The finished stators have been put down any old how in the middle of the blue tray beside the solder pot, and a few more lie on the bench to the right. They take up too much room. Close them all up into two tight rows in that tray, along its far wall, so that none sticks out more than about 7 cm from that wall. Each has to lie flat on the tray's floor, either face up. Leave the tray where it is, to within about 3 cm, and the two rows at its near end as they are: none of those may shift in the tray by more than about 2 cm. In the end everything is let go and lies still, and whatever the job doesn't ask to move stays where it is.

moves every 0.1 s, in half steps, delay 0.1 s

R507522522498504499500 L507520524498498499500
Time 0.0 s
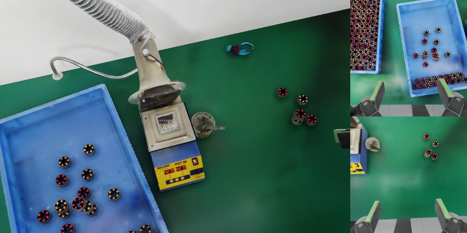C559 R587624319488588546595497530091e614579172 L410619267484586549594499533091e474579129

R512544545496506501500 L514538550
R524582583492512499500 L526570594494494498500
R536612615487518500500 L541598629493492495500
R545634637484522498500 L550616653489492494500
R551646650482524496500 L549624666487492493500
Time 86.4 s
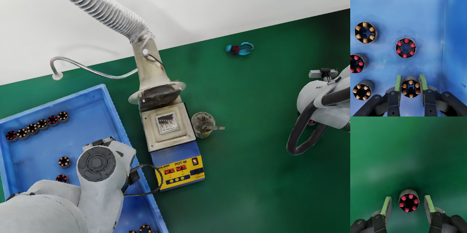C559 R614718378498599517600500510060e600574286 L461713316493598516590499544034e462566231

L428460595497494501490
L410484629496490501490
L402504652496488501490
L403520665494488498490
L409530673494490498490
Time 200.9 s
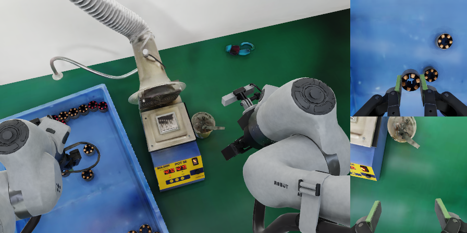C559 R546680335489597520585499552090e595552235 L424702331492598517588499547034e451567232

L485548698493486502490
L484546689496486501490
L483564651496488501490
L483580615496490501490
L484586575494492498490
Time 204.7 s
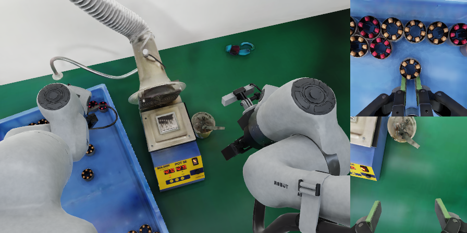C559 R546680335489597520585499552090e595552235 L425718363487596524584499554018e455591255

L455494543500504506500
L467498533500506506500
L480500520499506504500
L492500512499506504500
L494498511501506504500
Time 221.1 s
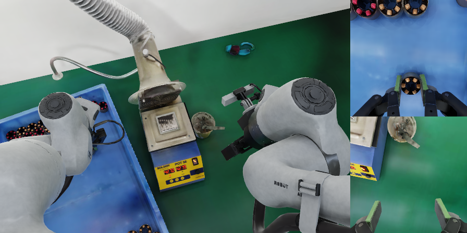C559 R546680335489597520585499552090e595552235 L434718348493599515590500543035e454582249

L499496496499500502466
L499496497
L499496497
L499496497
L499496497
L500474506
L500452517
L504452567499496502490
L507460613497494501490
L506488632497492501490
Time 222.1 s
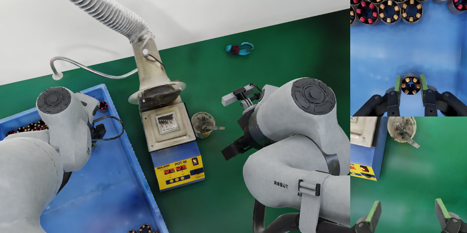C559 R546680335489597520585499552090e595552235 L435712352493598517590499543035e454581249

L506518638497492503490
L504550610497492503490
L501568581495494502490
L500570555495496502490
L499562538
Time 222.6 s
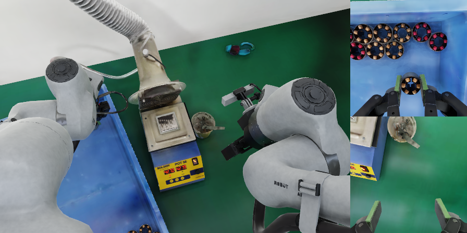C559 R546680335489597520585499552090e595552235 L436712368492598516590500544035e454590255

L498542529
L498526523
L500516519
L501512515
L502512511
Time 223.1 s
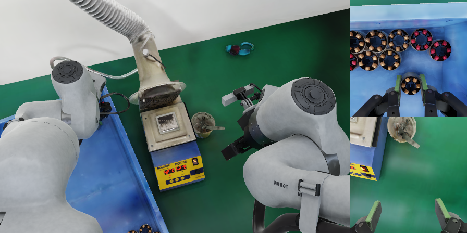C559 R546680335489597520585499552090e595552235 L435717371492598516590501544035e454596259

L502512511
L502510511
L501506509
L502506507
L501506504
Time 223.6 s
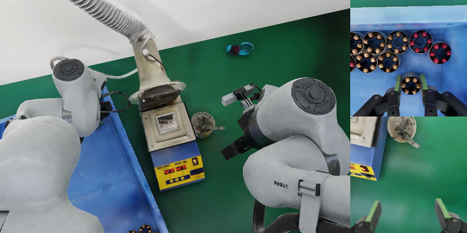C559 R546680335489597520585499552090e595552235 L435718372492599515589501545035e454597259

L501506504
L501506504
L501506504
L501506504
L501506504
L501506504
L501506503
L500506500
L500506500
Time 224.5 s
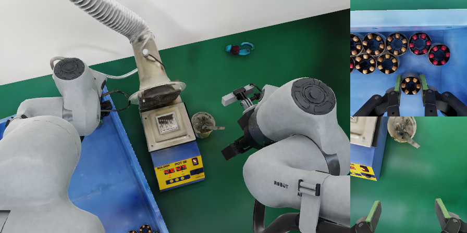C559 R546680335489597520585499552090e595552235 L436718373492599515589501546035e454598260

L501506498
L500500500501500496514
L500492500502502494511
L507486486509504493511
L514480471514504490506
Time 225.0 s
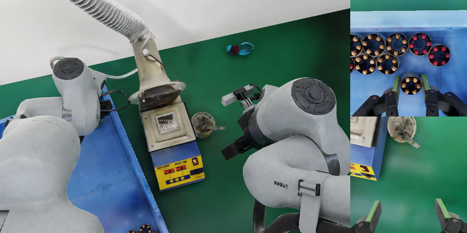C559 R546680335489597520585499552090e595552235 L435718373493599515589500546046e453597259

L524480457520506492500
L530478439519506494500
L530478432516506497494
L529478432513504498494
L522480444509496503472
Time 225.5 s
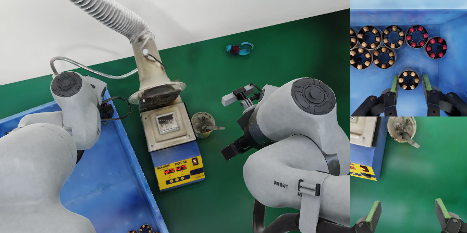C559 R546680335489597520585499552090e595552235 L438719370494597524589494545042e453594257

L518484455507488509477
L502484484506486508479
L490486505504490508490
L476488525502494507500
L462490542499494508500
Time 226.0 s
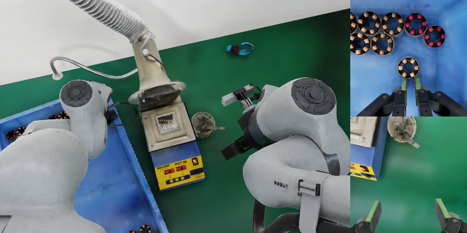C559 R546680335489597520585499552090e595552235 L440718368490596526587496549016e457592256

L459492551499496508500
L463494557497496509500
L476498543499498508500
L486498529
L490498516
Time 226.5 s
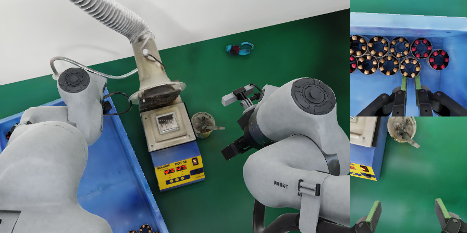C559 R546680335489597520585499552090e595552235 L434718375486596524586500551017e457597259

L492496510
L492494510
L492494510
L492494510
L492494510
L503482491
L514468471
L517438451
L518408432
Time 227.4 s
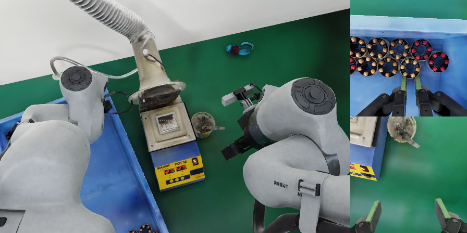C559 R546680335489597520585499552090e595552235 L435717375485596524586501551017e458596258

L488378409502504501540
L456362391503508499540
L430356375501510498540
L420358367501512498540
L429372371501514498540
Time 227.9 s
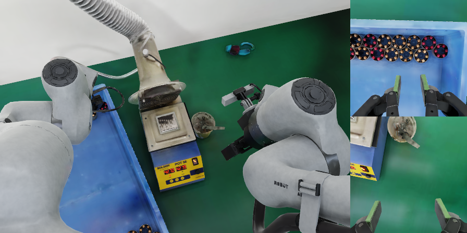C559 R546680335489597520585499552090e595552235 L427696365484595526587502549047e456581247

L444388378501514498540
L467414395499514497534
L483436411499512497524
L499462432497510497515
L508480448497508497506
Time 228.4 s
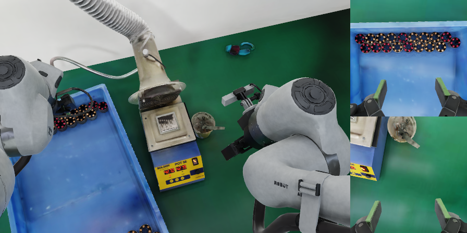C559 R546680335489597520585499552090e595552235 L416681354484595528589501546087e451568235

L511492457499506497500
L511496464
L510494465
L511492470
L510490472
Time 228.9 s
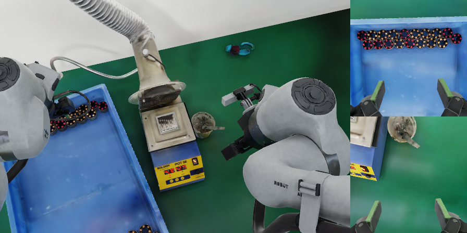C559 R546680335489597520585499552090e595552235 L416680352485595527589501545090e451567233

L510490472
L510490472
L510490472
L509490474
L508494477
L507500486
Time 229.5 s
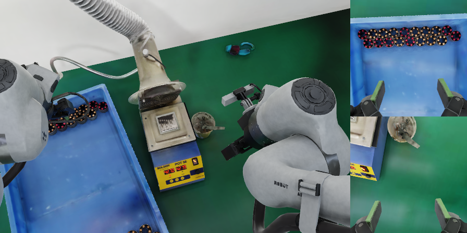C559 R546680335489597520585499552090e595552235 L417679350486595527590501544090e451565231

L505504491
L505506498
L504506499
L504506499
L503506499
L503506499
L503506499
L502506501
L502506501
L502504501
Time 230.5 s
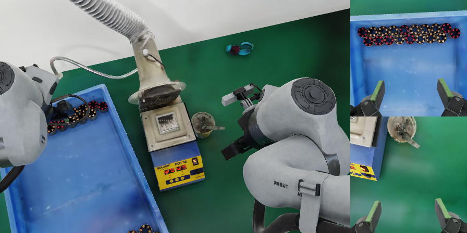C559 R546680335489597520585499552090e595552235 L417679348486595528590500543090e451564229

L502504501
L502504501
L502504501
L502504501
L502504501
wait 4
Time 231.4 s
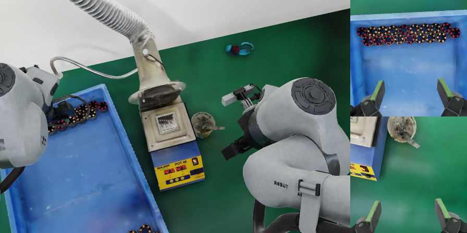C559 R546680335489597520585499552090e595552235 L418679348486595528590500543090e451564229

hold
hold
hold
hold
hold
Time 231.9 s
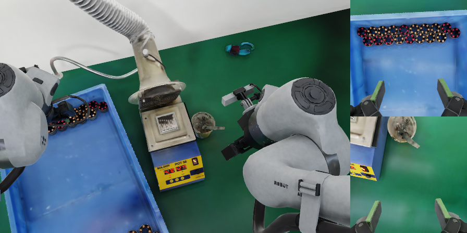C559 R546680335489597520585499552090e595552235 L418679348486595528590500543090e451564229

done
